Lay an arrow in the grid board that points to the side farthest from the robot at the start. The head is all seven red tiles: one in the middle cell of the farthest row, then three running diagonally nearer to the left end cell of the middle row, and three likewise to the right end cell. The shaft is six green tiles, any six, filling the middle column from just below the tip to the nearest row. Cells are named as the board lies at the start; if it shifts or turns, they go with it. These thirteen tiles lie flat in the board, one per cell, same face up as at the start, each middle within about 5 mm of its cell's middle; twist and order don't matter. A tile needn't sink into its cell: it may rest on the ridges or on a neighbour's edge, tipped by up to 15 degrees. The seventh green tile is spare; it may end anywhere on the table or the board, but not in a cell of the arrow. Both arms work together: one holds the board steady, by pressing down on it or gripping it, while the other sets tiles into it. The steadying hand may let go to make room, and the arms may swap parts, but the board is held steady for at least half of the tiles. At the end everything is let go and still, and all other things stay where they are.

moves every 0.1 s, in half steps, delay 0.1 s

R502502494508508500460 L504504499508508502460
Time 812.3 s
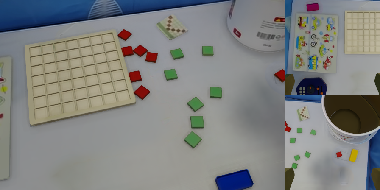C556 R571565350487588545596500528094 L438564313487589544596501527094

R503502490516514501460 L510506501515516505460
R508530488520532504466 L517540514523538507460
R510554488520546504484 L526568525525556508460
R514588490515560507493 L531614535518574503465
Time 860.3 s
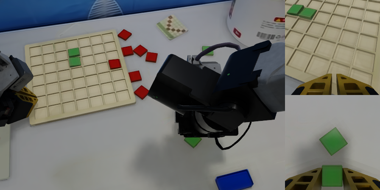C556 R530637323500591541600499502023 L450634333564563545556503417004

R504502499498500499479 L499526477484498505500
R503502499500498500478 L501526477484498503500
R486464504506498514490 L498526479486498506500
R472428510513498531490 L498526479486498506500
R437412528516496536490 L498526479486498506500
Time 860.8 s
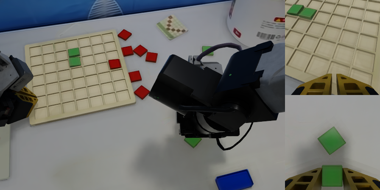C556 R530637323500591542600499502023 L450634333564563545556503417004

R407410542515494534490 L499526477486498506500
R373434557509490519490 L499526477484498505500
R349450568505486510490 L501526477484498503500
R341466572503482505490 L498526479486498506500
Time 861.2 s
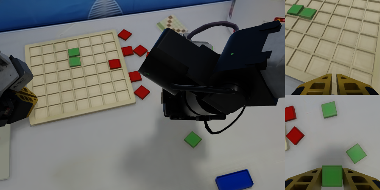C556 R519627329490588547599510504023 L450634333564563545556503417004

R341470572501480503490 L498526479486498506500
R342470570501478503490 L498526479486498506500
R341470572501478504490 L499526477486498504500
R349470568503480505490 L499526477484498503500
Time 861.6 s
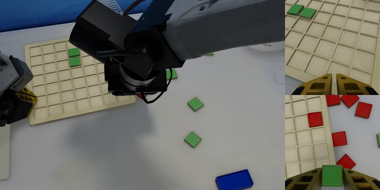C556 R498627338490588545599506511023 L450634333564563545556503417004

R354470563503480505490 L501526477484498505500
R372472554502482507490 L498526479486498506500
R386472548501484509490 L498526479486498506500
R416478534502488507490 L499526477486498506500
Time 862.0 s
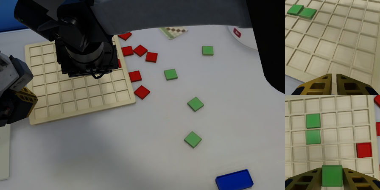C556 R477627349489589544598503519023 L450634333564563545556503417004

R435484526502490507490 L499526477486498504500
R467512511497494501490 L499526477484498503500
R489534501493496496490 L499526477484498505500
R492526498494496498490 L498526479486498506500
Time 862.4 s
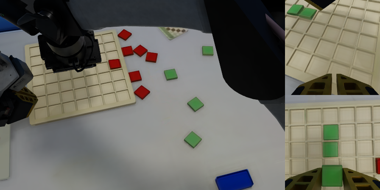C556 R469629352490590543597500523023 L450634333564563545556503417004

R487508500 L498526479486498506500
R485492502498496506490 L498526479486498506500
R484490503500496506490 L499526477486498506500
R484490503500498506490 L499526477484498505500
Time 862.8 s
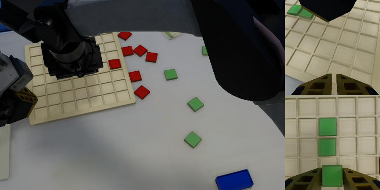C556 R470633352492591541597498523023 L450634333564563545556503417004

R484490503500498506490 L501526477484498503500
R486490504 L498526479486498506500
R488490505 L498526479486498506500
R491492503 L498526479486498506500
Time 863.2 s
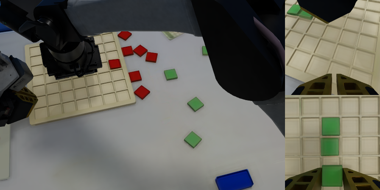C556 R469632351490591540597500524023 L450634333564563545556503417004

R495494503 L499526477484498503500
R497496501 L499526477484498503500
L498526479486498506500
L498526479486498506500
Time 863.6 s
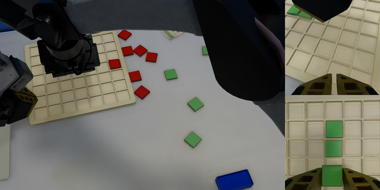C556 R468631352489591541597501525023 L450634333564563545556503417004

L499526477486498506500
R501512503499500497504 L499526477486498506500
R503522505499502496500 L499526477484498505500
R505526504 L501526477484498503500
R508522502497502495500 L498526479486498506500
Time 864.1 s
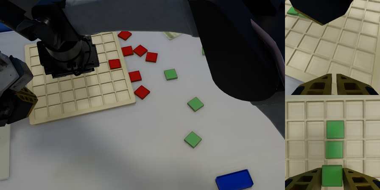C556 R467633352490591540597500525023 L450634333564563545556503417004

R506512502 L498526479486500506500
R505506504 L498526479486498506500
R505502504 L498526479486498506500
R508502502 L499526477484498505500
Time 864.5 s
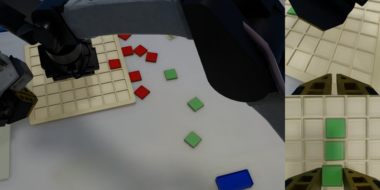C556 R467635352490591540597499525023 L450634333564563545556503417004

R508502502 L499526477484498505500
R508502502 L498526479486498506500
R508502502 L498526479486498506500
R505502504 L499526477486498506500
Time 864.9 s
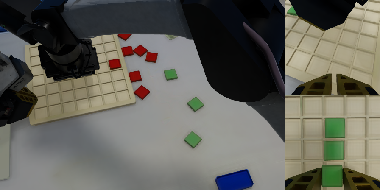C556 R468635352491591540597499525023 L450634333564563545556503417004

L499526477486498504500
L499526477484498503500
L499526477486498506500
L500526479486498506500
R501502498500500500514 L498526479484498505500
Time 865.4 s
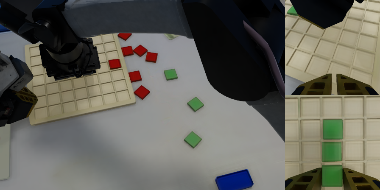C556 R468635352491591540597499524023 L450634333564563545556503417004

R501502498500500500511 L501526477484498503500
R501502498500500500506 L498526479486498506500
L498526479486498506500
L498526479486498506500
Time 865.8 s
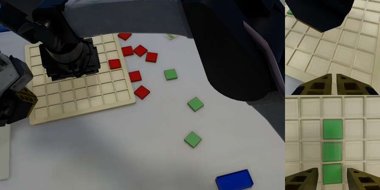C556 R468635352491591540597499524034 L450634333564563545556503417004

L499526477484498505500
R496460501504500508500 L499526477484498505500
R491420503508500515500 L498526479486500506500
R499416502511498518511 L498526479486498506500
R508412500515496519511 L498526479486498506500
R537424490517490518505 L499526477484498505500
R562446482519486512500 L499526477486498506500
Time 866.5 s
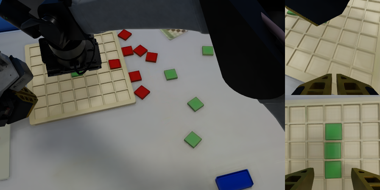C556 R468630352485589543597505525045 L450634333564563545556503417004

R589462476519482506500 L498526479486498506500
R600466475522482505500 L499526477486498506500
R608466475525480506500 L499526477484498503500
R611466472527478506500 L499526477484498503500
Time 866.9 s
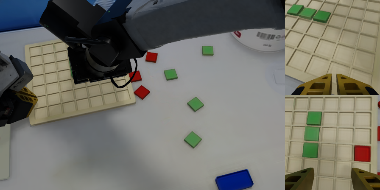C556 R482628348475584549594508533045 L450634333564563545556503417004

R618470470530476505500 L498526479486498506500
R621474467530474505500 L498526479486498506500
R625478464530472505500 L498526479486498506500
R623482461531470508500 L499526477486498506500
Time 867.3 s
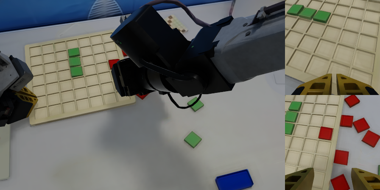C556 R502626343465574558590509543045 L450634333564563545556503417004

R615494461528470505500 L501526477484498505500
R607506460525470500500 L499526477484498503500
R578520466516472495500 L498526479486498506500
R554528469509476492500 L498526479486500506500
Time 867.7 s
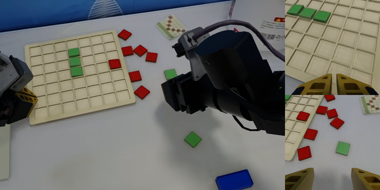C556 R523626338457564564585505552045 L450634333564563545556503417004

R527540473497480489500 L498526479486498506500
R515548473490484486500 L498526479486498506500
R506538481489488488500 L498526479484498505500
R505530485492492491500 L499526477486498506500
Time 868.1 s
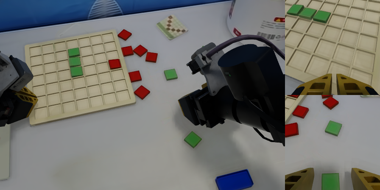C556 R529633335457568560582500558045 L450634333564563545556503417004

R504520487494494494500 L498526479486498506500
R506520487494496494500 L498526479486498506500
R503514490495496496500 L499526477484498505500
R500508492 L499526477484498503500
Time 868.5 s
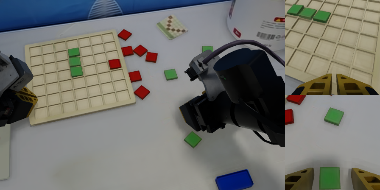C556 R530637333460572557581499559045 L450634333564563545556503417004

R500506492 L498526479486498506500
R500506492 L498526479486498506500
R500506492 L499526477486498506500
R500506492 L499526477486498506500
R500506494 L501526477484498505500
R500506494 L499526477484498503500
R500504494 L498526479486498506500
R500504494 L498526479486500506500
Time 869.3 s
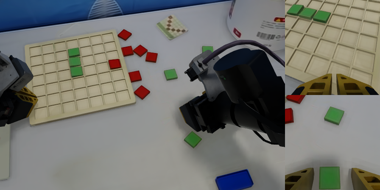C556 R530637333460572557581499559045 L450634333564563545556503417004

R500504494498498499460 L498526479486498506500
R500504494498498499460 L498526479486498506500
R504504495501500498479 L499526477484498505500
R505504497501500498479 L499526477486498506500
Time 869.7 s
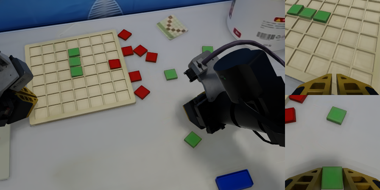C556 R529637333459572556580500560023 L450634333564563545556503417004

R505504497501502498478 L498526479486498506500
R495460511511502512490 L498526479486498506500
R481414526524504524490 L499526477484498503500
R449396536525508529490 L501526477484500505500
R422398543522512530490 L498526479486498506500
R385424546510522522490 L498526479486498506500
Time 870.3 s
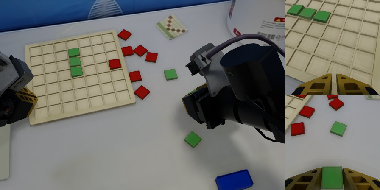C556 R526630334453566559579502561023 L450634333564563545556503417004

R366444546501532517490 L499526477484498505500
R360456546498538512490 L498526479486498506500
R366458548498544512490 L498526479486498506500
R367456550502546513490 L498526479486498506500
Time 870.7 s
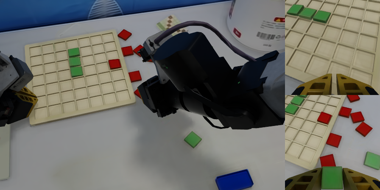C556 R507627337455567559582504557023 L450634333564563545556503417004

R367454550505546516490 L499526477484498505500
R372454548507544517490 L499526477484498505500
R375454545507542517490 L498526479486498506500
R386454542509538518490 L498526479486498506500
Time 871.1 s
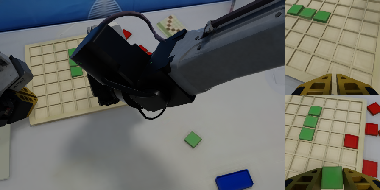C556 R484628342469571563591503542023 L450634333564563545556503417004

R396454537509534518490 L498526479486498506500
R423460530510528516490 L499526477486498506500
R442466524510522514490 L501526477484500505500
R477498514509518505490 L501526477484498503500
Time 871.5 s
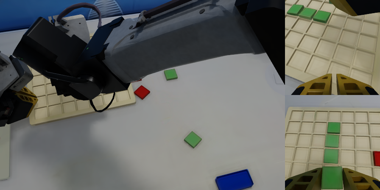C556 R470627346476572565595504531023 L450634333564563545556503417004

R503530505506512495490 L498526479486498506500
R506524502506510495490 L498526479486498506500
R501506503507508498490 L499526477486498506500
R499490504508508502490 L499526477486498506500
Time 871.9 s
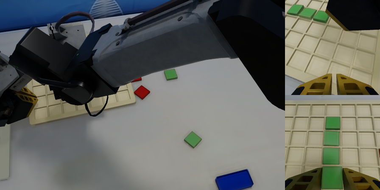C556 R470632347481573565596501528023 L450634333564563545556503417004

R496484505510508503490 L499526477484498505500
R494484505510506503490 L499526477484498505500
R494484505510506503490 L498526479486498506500
R494486505507506504490 L498526479486498506500
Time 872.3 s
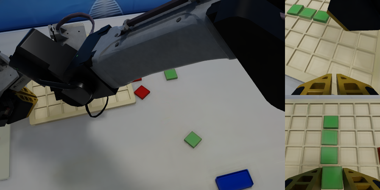C556 R471632347482573566596500526023 L450634333564563545556503417004

R494488505505504504490 L498526479486498506500
R494490505 L499526477484498505500
R492492504 L499526477484498505500
R491492501 L498526479486498506500
